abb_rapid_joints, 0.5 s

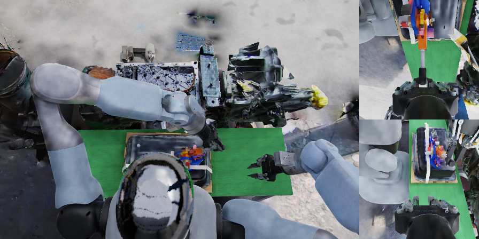R joints -39 -46 -17 130 49 16 -50, 199 -298 710, 2 45 -89, 100 3 4, 26. L joints 118 76 -90 -111 70 -26 -14, 282 -191 725, -15 -57 -80, 99 -6 -14, 20. Camera -28 -38 1726, 38 1 -92, 6 -100 1
T_ROB_R: MoveAbsJ [-39.3,-45.7,-17.2,130.4,48.8,16.1,-49.9], vmax, fine, tool0;
T_ROB_R: g_MoveTo 25.6;
T_ROB_L: MoveAbsJ [117.9,76.3,-90.4,-111.2,70.5,-26.1,-13.7], vmax, fine, tool0;
T_ROB_L: g_MoveTo 19.9;

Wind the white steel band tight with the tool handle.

T_ROB_R: g_MoveTo 26.2;
T_ROB_L: MoveAbsJ [113.2,62.9,-88.8,-119.3,78.1,-23.0,-19.6], vmax, fine, tool0;
T_ROB_L: g_MoveTo 0.0;
